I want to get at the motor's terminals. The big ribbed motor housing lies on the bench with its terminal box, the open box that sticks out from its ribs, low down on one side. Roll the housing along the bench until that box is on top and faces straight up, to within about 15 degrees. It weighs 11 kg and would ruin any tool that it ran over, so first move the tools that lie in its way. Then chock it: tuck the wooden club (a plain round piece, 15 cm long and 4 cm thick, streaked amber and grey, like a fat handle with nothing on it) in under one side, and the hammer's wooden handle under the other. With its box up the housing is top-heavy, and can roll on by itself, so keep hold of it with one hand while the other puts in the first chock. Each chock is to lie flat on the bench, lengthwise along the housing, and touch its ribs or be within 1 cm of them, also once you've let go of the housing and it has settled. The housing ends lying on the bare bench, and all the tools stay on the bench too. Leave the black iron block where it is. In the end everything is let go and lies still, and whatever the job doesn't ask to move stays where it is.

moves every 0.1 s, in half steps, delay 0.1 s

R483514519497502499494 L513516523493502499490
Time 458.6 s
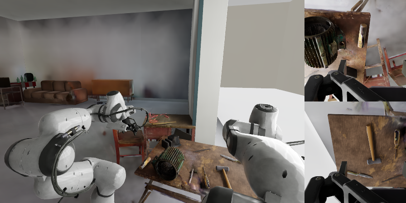C512 R622614430520589541409501541089e546566302 L461612505520589541409501542089e411565365

R465528539495506498494 L526530545488502497490
R450540557494508496495 L538542566482504495493
R457534554496506495500 L539532561484504494500
R455536559495508498494 L543532570481506493491
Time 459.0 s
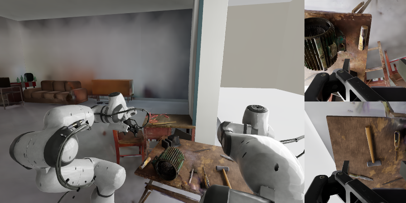C512 R617617433522590538410504543083e546564303 L463617508520590538409503541079e413560370

R454536565495508498494 L546532576479506493491
R446540573495510498500 L552534584479508493492
R456532561497508499500 L543526570482508495500
R454534562496508500494 L543530575482508495490
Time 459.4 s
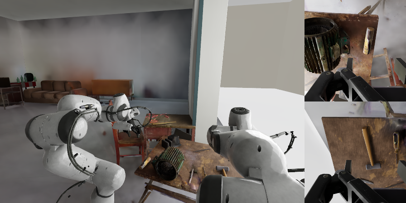C512 R611623441526591534411508546077e547559309 L468623517522593529410509542070e415550385

R452534566496508500494 L546532578481506493490
R443536574495508498495 L550536585480506492493
R454526565496506500500 L541528571484506494500
R453528569496506500494 L541530576484506494491
